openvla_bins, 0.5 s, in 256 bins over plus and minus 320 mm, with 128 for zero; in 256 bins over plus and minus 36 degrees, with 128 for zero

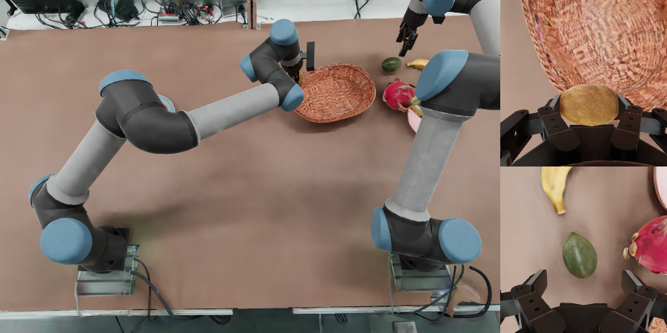R 585 -464 1161, -1 54 84, -15 83 -54, 85. L 176 -333 1127, 28 19 94, -6 98 -18, 61. Camera 1053, -3 -36 -93

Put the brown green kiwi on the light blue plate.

128 128 128 128 128 128 255 71 128 126 119 88 43 62
